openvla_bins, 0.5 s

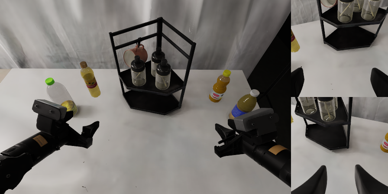R 222 80 459, -28 -30 91, 94 -29 19, 38. L -186 68 486, 36 -29 89, 92 30 -27, 90. Camera 717, -3 -62 -79

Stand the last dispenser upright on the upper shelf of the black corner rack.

128 128 128 128 128 128 98 123 133 120 129 127 127 234
